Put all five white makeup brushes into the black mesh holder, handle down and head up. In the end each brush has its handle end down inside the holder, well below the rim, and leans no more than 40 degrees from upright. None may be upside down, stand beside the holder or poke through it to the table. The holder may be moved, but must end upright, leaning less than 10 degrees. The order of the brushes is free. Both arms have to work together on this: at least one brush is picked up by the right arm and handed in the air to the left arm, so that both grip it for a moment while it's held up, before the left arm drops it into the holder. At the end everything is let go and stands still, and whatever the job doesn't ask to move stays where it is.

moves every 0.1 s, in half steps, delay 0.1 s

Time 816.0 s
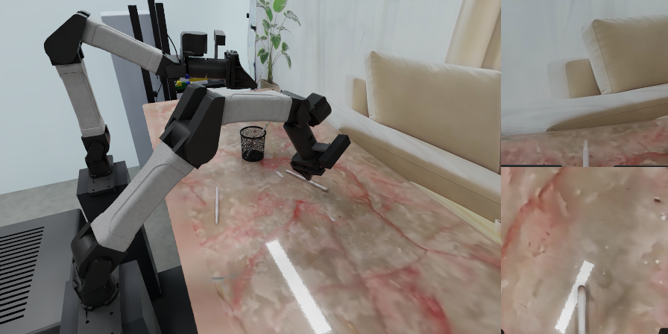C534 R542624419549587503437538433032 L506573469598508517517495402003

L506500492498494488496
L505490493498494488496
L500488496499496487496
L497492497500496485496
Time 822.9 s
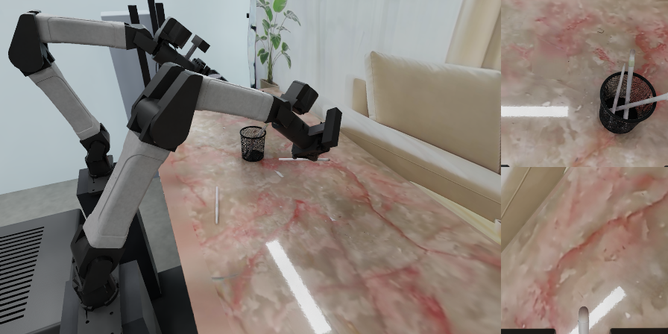C534 R544611423572565524479553418005 L465587468570566527539497408031

R446384529503458462496 L497448503504496495500
R443384532504458460496 L503458503504498491500
R440384535504456460496 L506466502504498491500
R437386536506456461496 L506470500503498493500
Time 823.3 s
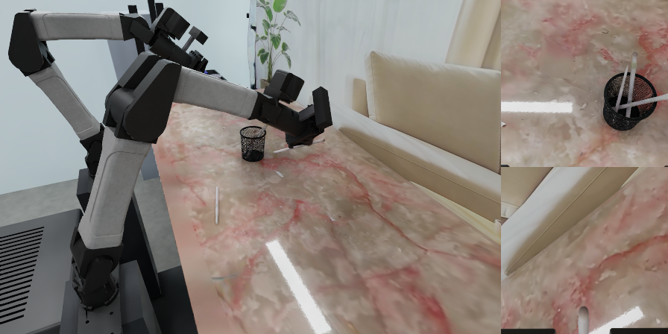C534 R540599427577551539505555417005 L463583469568568529540499408031

R435390542506458461496 L506470502503498493500
R432392543506458461496 L506470500502498490500
R430396547506458459496 L506474500501498492500
R428398548508458460496 L503482499500500494500
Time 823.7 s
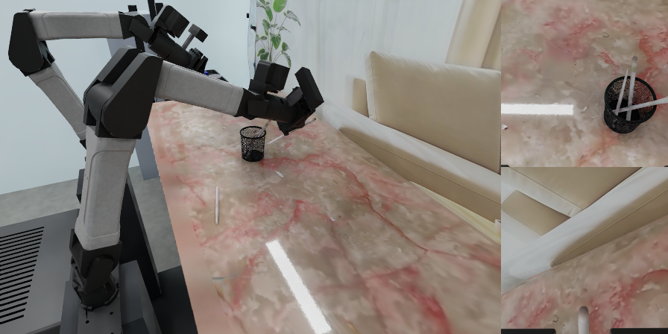C534 R534588433576535555532554422005 L463581469568567529540499408031

R426404551508460460496 L503484499
R425408555508460460496 L501490498
R422414561509460458496 L499492497
R422420561509460458496 L498492499
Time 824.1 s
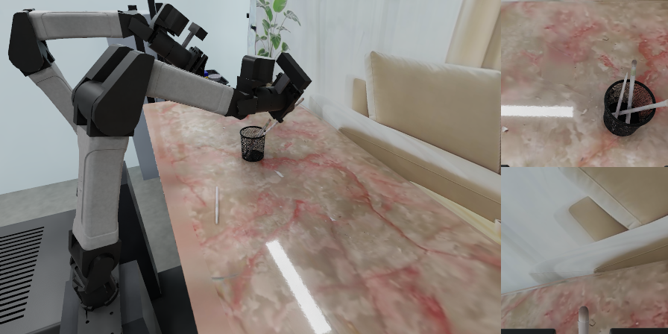C534 R527579442569518570556548432005 L464580469569566530541499409031

R423428563509462458496 L500494500
R425438564508464460496
R441460547505474472496
R446482545503476477496
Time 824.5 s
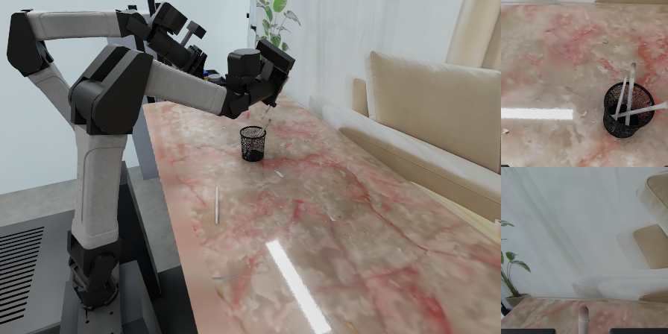C534 R519568452558499582576538447005 L464579469570565530541499409031

R454496543502478479496
R455504546500480480496
R457508540498482484496
R462508534500484485496
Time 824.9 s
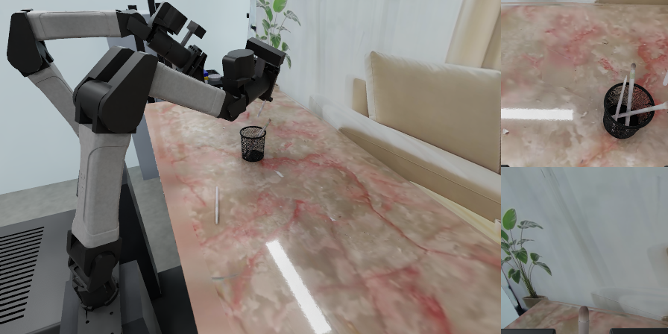C534 R515567458550491586584529455005 L464579469570565530541499409031

R467502527502486486496
R468504524503486488496
R468510524501488492496
R469514522499488493496
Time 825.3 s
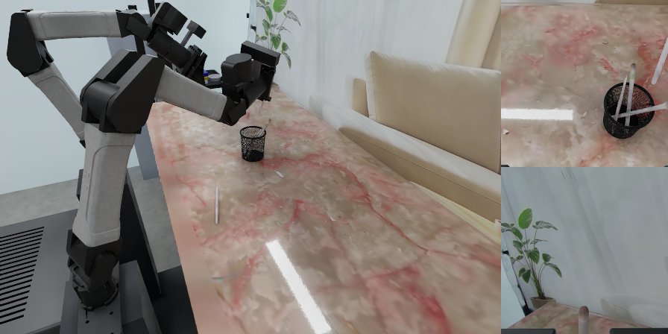C534 R513567462544485588588524460005 L464579469570565530541499409031

R471516518499488493496
R471516516501488492496
R475514513500490494496
R477514512499492497496
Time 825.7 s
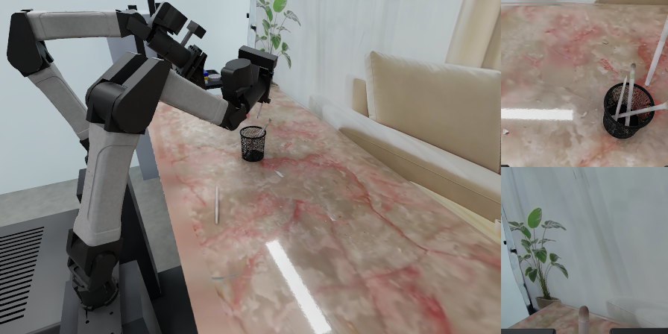C534 R511568463541483590591520463005 L464579469570565530541499409031

R478508510498494499496
R479500509
R480498507
R480498507
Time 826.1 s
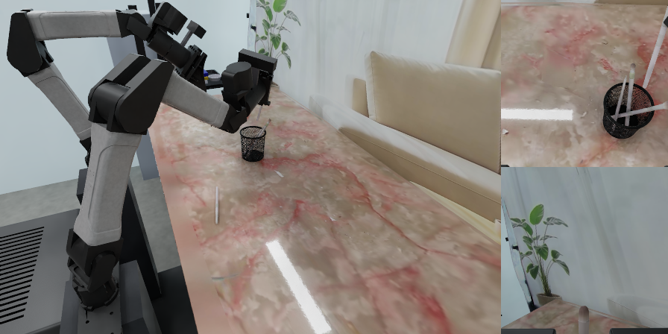C534 R511570464540483590591519464005 L464579469570565530540499409031

R482496507
R488492503
R493490501
R499492497
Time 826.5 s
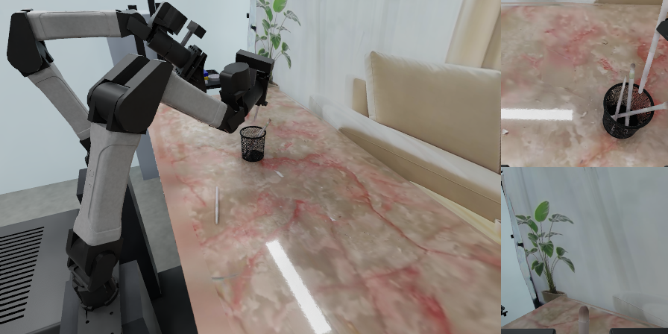C534 R509571465538484591592519465005 L464579469570565530540499409031

R499492497
R499492497
R501490498
R501490498
R501488498
R501490498
R501490498
R501490498
R501490498
R501490498
R501490498
R501490498
R500490500
R501492498
R501492498
R500492500
R500492500
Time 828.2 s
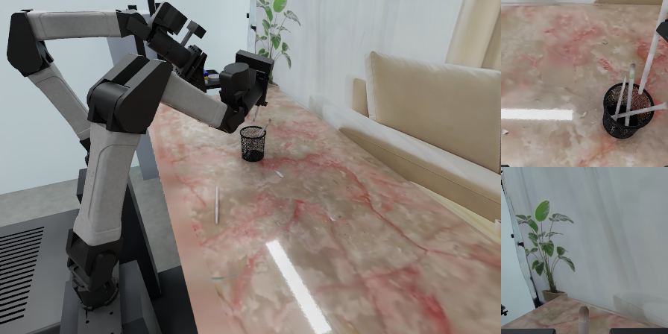C534 R508571465538484591592519466005 L464579469570565530540499409031

R500494500
hold
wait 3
R507518499500502500496
R514540497498504499496
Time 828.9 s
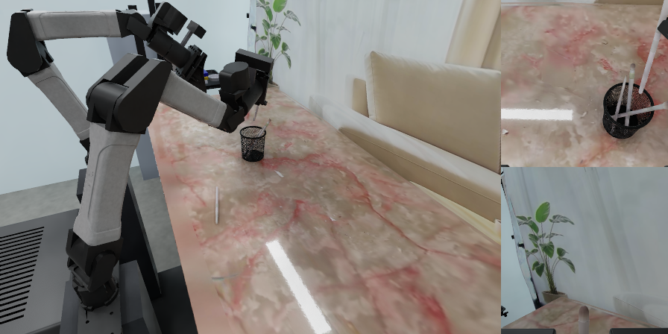C534 R508570465538483591592519466005 L464579469570565530540499409031

R519572495497508501496
R521614496492510503496
R518626499485508509496
R518650499481510514496
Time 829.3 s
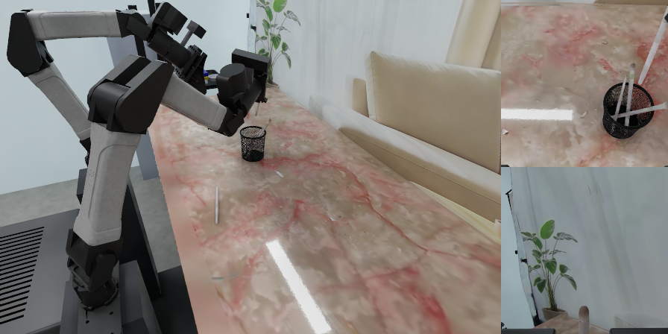C534 R508568464537475589593516466005 L464579469570565530540499409031

R515644495483510510496
R511636494485510509496
R510620496485510511496
R509612495485508511496
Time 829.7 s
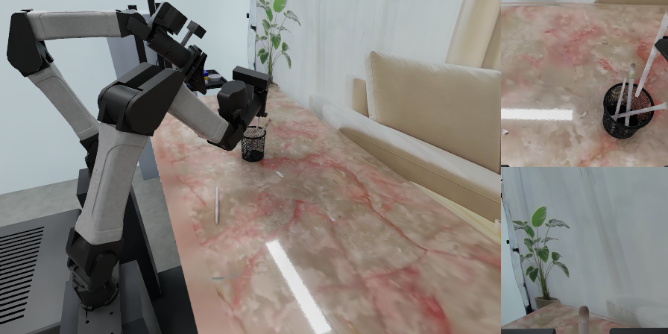C534 R509579463540477589592516463004 L464579469570565530540499409031

R509602495487508510496
R506602496488508508496
R504608495485508509496
R502608496485508511496
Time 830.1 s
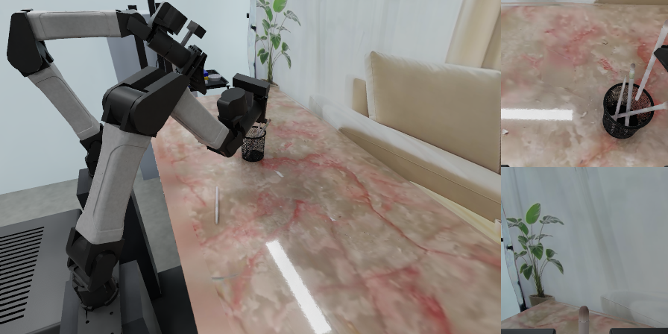C534 R510582462542477588591516461004 L464579469570565530540499409031

R499602497485506511496
R496596498487506510496
R496590498487504510496
R498592499485504509496
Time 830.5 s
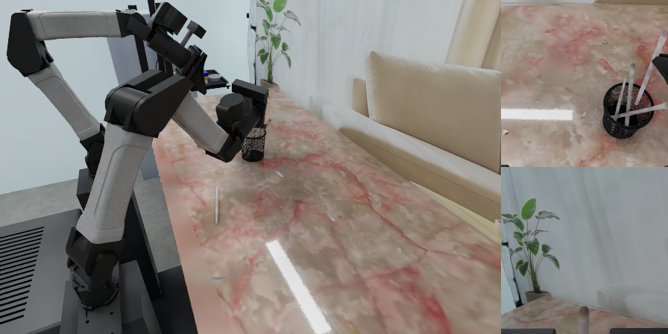C534 R510586461544478587590516459004 L464579469570565530540499409031

R498590499485504509496
R498586499487504510496
R498584499487504510496
R498582499487504510496
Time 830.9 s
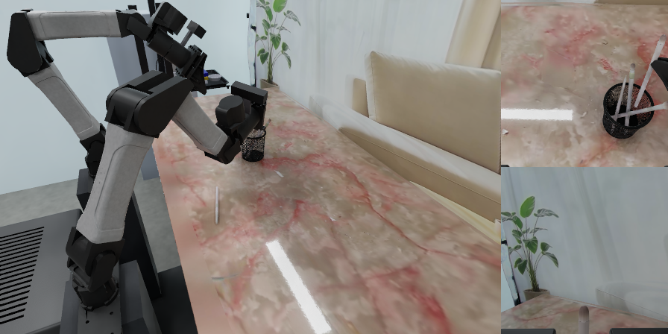C534 R509587461544478587590516458004 L464579469570565530540499409031

R498582499487502510496
R498582499487502510496
R500570500488502508496
R500540500494502504496
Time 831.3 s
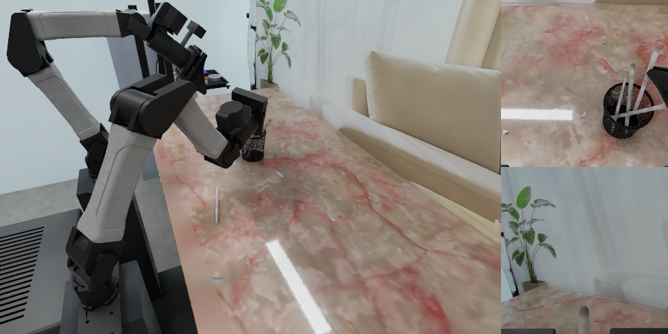C534 R509594461545483587589517457004 L464579469570565530540499409031

R500510500
R500506500
R500506500
R500506500
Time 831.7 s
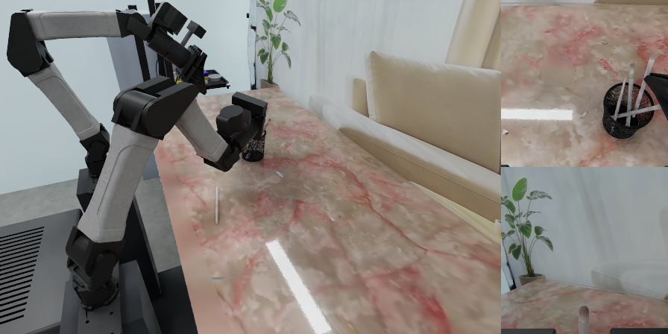C534 R509597461546484587588517456004 L464579469570565530540499409031

R500506500
R500506500
R500506500
R500506500
R500506500
R500506500
R500506500
R500504500
R500504500
R500504500
R500504500
R500504500
R500504500
R500504500
R500498500497500501534
R500492500497500501534
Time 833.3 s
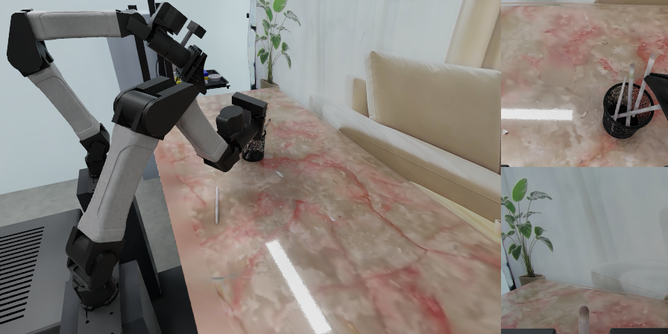C534 R509597461546484587588517456008 L464579469570565530540499409031

R500482500500500500527
R500456500506500496505
R490448483507500494500
R481442464509500495500
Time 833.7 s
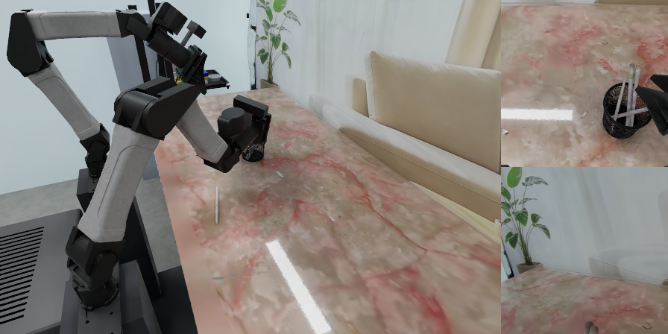C534 R509602461547490588588518455038 L464579469570565530540499409031

R469424444496494494500
R468388437488490493500
R466376442481484488500
R475382446480482485500
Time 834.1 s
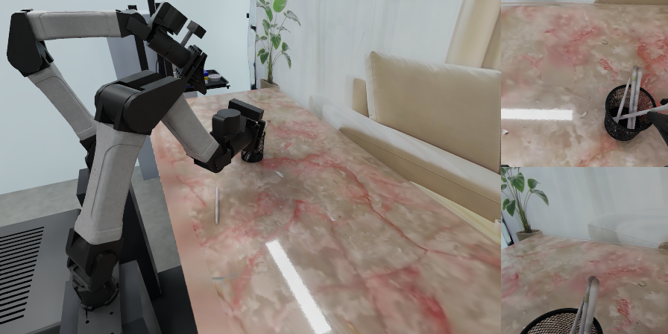C534 R502606453544508589588517455038 L464579469570565530540499409031

R478408449476480485500
R477428451475478487500
R478430458476478485500
R484422465479478483500
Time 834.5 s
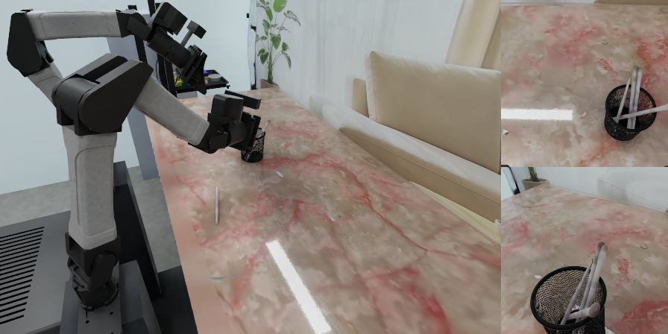C534 R496608442534535587591511460038 L464579469570565530540499409031

R494410474483478480500
R500402478484478480500
R502406479484478480500
R504412480484478480500
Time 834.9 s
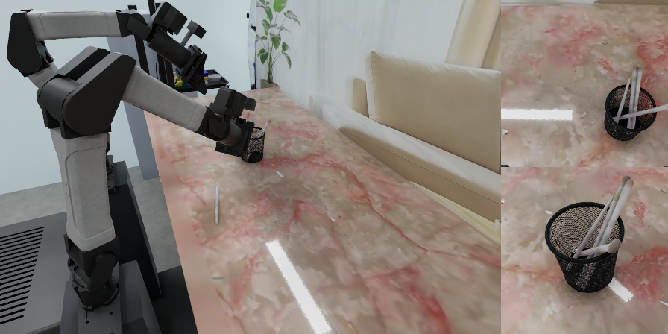C534 R489613433522559577595506468038 L464579469570565530540499409031

R504418480483478480500
R503422482483480480500
R506430485482480481500
R508444482477482482500
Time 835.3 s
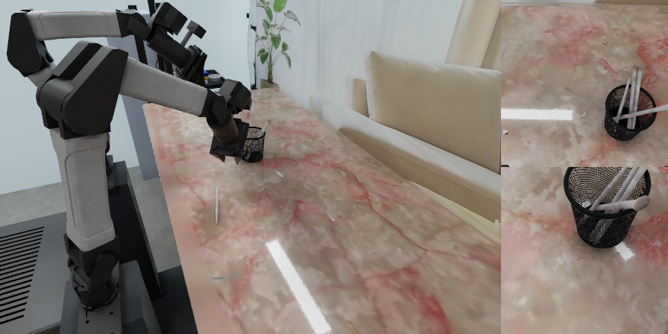C534 R485614424511577563598503478038 L464579469570565530540499409031

R506456485475480483500
R503472484471480486500
R503480482471482488500
R506480481471482486500
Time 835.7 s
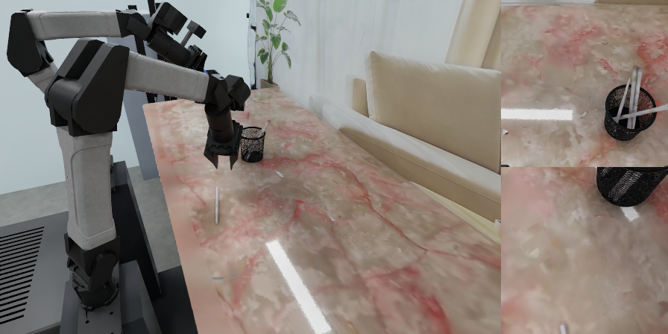C534 R480615417503590544599502489038 L464579469570565530540499409031

R507482483471482486500
R506484485471482486500
R507492488471482488500
R510494491473484487500
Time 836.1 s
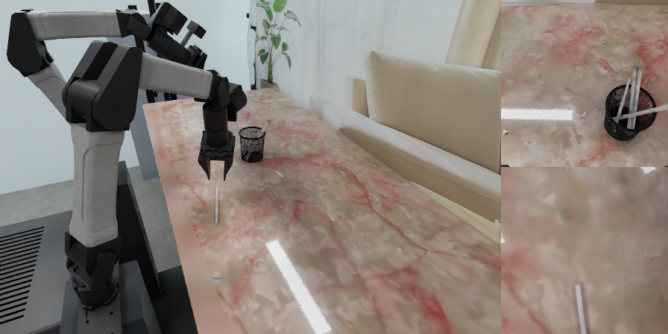C534 R475619409497598520600504499038 L464579469570565530540499409031

R517488501484488487500
R520486509493492486500
R521484513497494486500
R518486514498494488500
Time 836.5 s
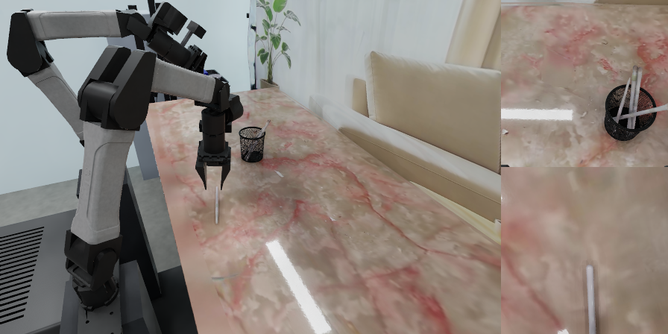C534 R474623405496600503600504505038 L464579469570565530540499409031

R515486515500494489500
R516486520505496489500
R517484522508498490500
R517486522510498491500
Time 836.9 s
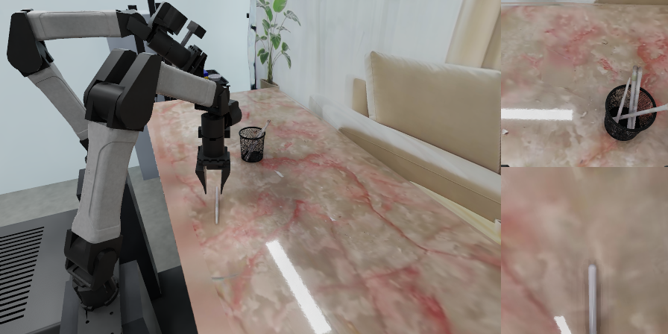C534 R474626404496600497600504508038 L464579469570565530540499409031

R516490520508500490500
R514486519508500490500
R514484519510500491500
R512482518509500493500
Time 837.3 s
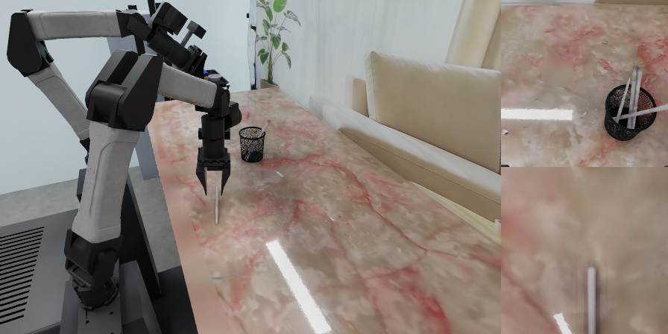C534 R474627403496600496600504508038 L464579469570565530540499409031

R512482518509500493500
R512482518509500493500
R512482518509500493500
R512482518509500493500
R509482515509500493500
R508482512509500495500
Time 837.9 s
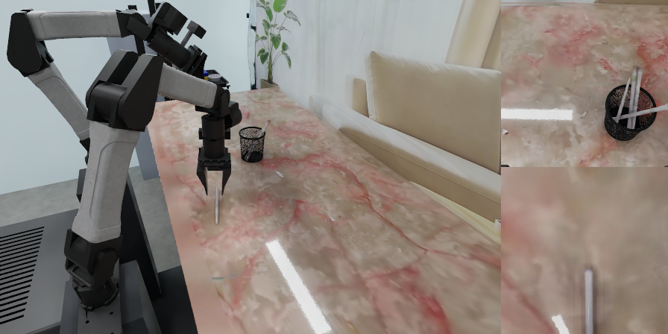C534 R475627404497600497600503508038 L464579469570565530540499409031

R505482509506500496500
R505482509506500496500
R504482506506500496500
R502486505
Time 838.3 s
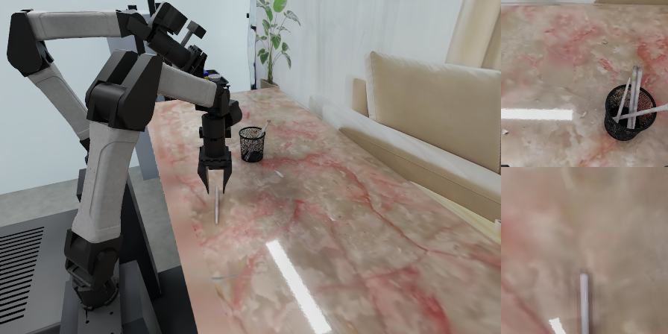C534 R475626405499600498600501509038 L464579469570565530540499409031

R501492503
hold
hold
hold
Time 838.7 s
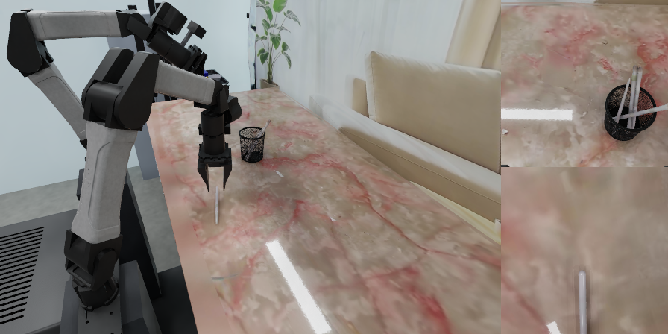C534 R476625406500600500600500509038 L464579469570565530540499409031

R496514505
R494528510
R493528506
R491536496494502504500
R491546490491502505500
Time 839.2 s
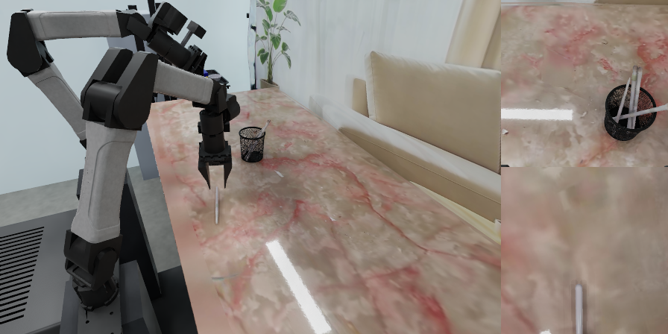C534 R476625409502600504599497510038 L464579469570565530540499409031

R488552486489502506500
R484556480485504509500
R482560475485504509500
R482564475485504509500
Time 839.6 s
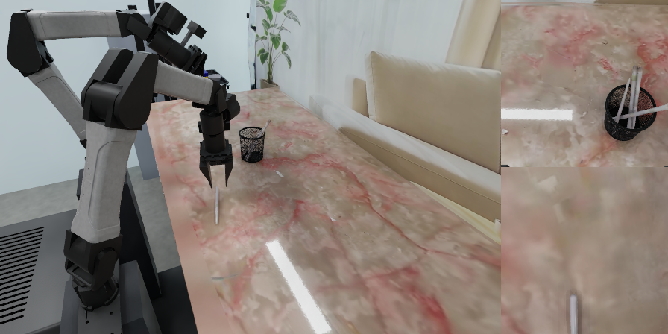C534 R477626411504600507599495510038 L464579469570565530540499409031

R481562473483502510500
R483558473483502510500
R483558473485502511500
R483552473485504509500
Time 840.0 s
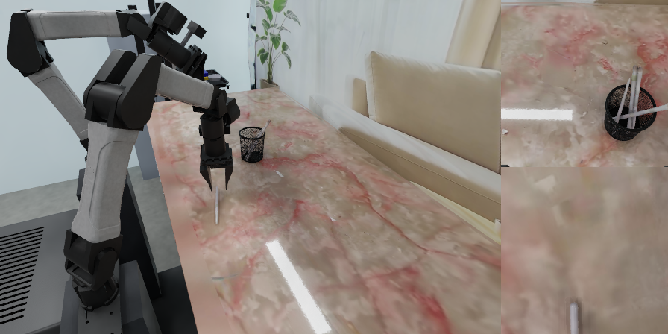C534 R477629411504600507599496510038 L464579469570565530540499409031

R484548471485502509500
R484546471485502509500
R484544471485502509500
R483544473485502509500
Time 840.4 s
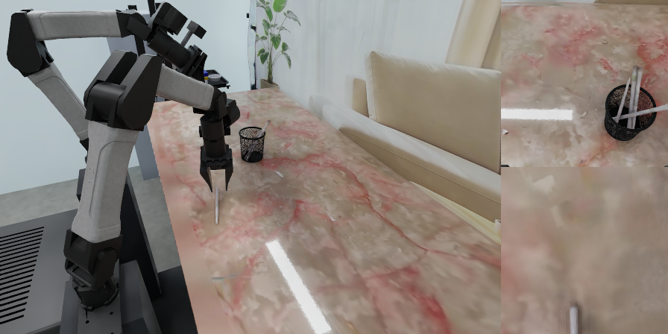C534 R477630411504600507599496510038 L464579469570565530540499409031

R483544473485502509500
R486536477488502508500
R491522485491502505500
R497506497
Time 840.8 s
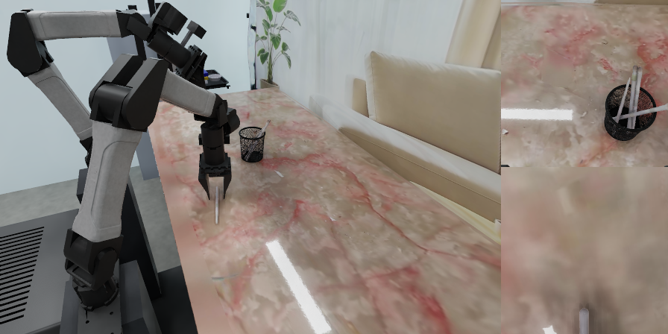C534 R475634408501600501600499510038 L464579469570565530540499409031

R498504499
R498504499
R498504499
R498504499
R500504500499502502462 L500500500500500500506
R500504500499502502462 L500500500500500500506
R500504500499500502477
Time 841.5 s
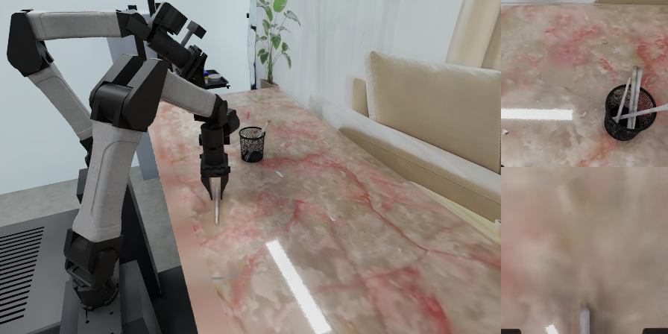C534 R475634408501600500600499509014 L464579469570565530540499409035

R502504501
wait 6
R502484501501504503496
R504464502505510504496
R506454507511524509496
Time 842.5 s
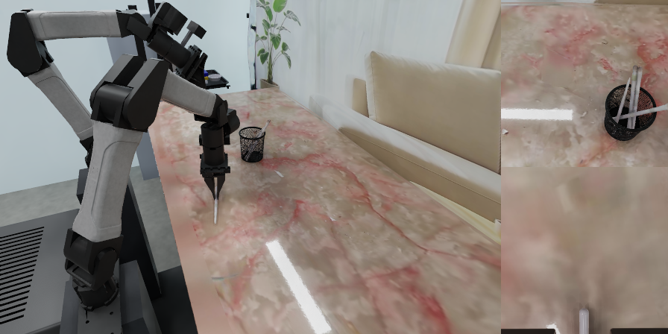C534 R474634407500600499600500508005 L464579469570565530540499409037

R507446518519536512496
R516442524524544515496
R514440523526548515496
R511440524525550517496
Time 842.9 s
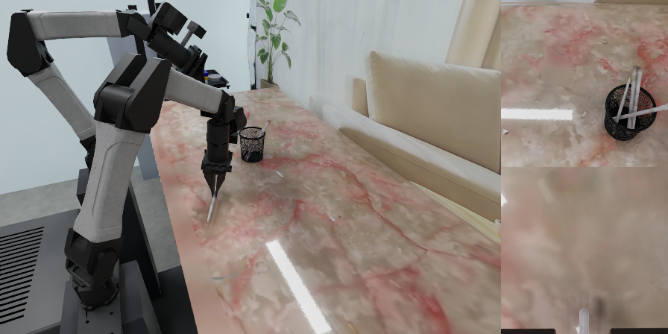C534 R474631406492600501599508491005 L464579469570565530540499409037

R509438525525550519496
R512436529525552517496
R513436527525552519496
R511434524522552520496
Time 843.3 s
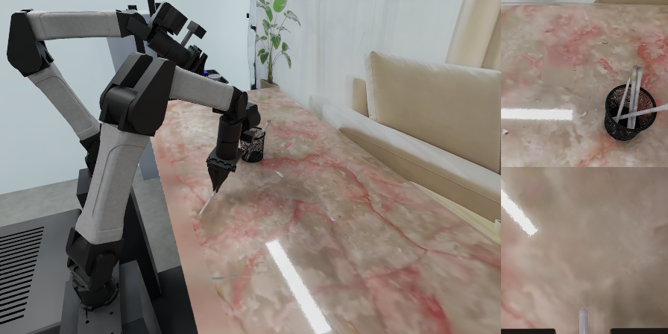C534 R475627407483598510592519467005 L464579469570565530540499409037

R513434525522552520496
R517436527520550519496
R515436526519550521496
R518438525517550520496
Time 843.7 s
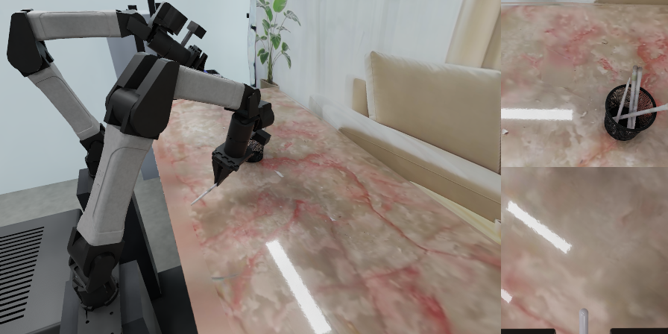C534 R476621407476595520577531445005 L464579469570565530540499409037

R518440525517550522496
R519442523514550523496
R519444523514550523496
R519446523511550524496
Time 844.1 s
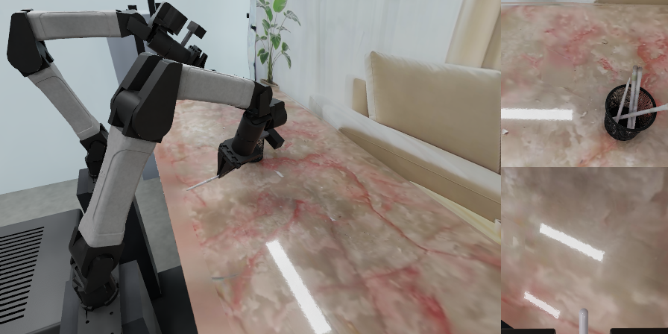C534 R478616409471591530557542429005 L464579469570565530540499409037

R519446521511550526496
R523444523511550526496
R523444523511550526496
R523444523511550526496
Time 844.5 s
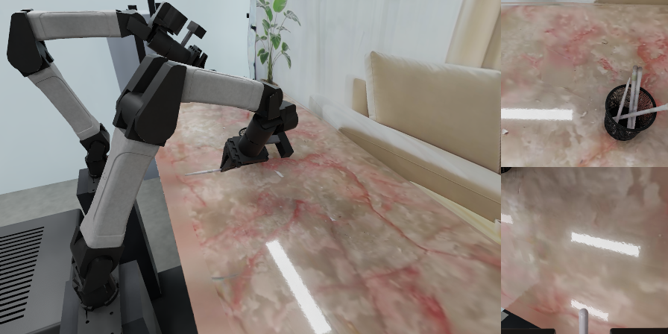C534 R480612410467586539530549418005 L464579469570565530540499409037

R523444523511550526496
R523442523510548528496
R524442521510548528496
R526444522510548528496
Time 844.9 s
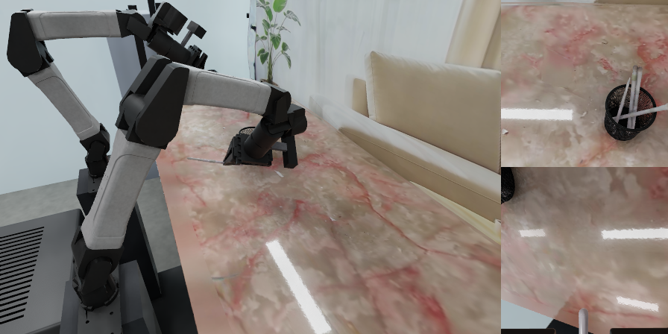C534 R481608412464581547501551414005 L464579469570565530540499409037

R526444520510548528496
R523444518509548530496 L504498480497498492500
R520444515508548532496 L506496461493496486500
R517442511508546532496 L507492436487492475500
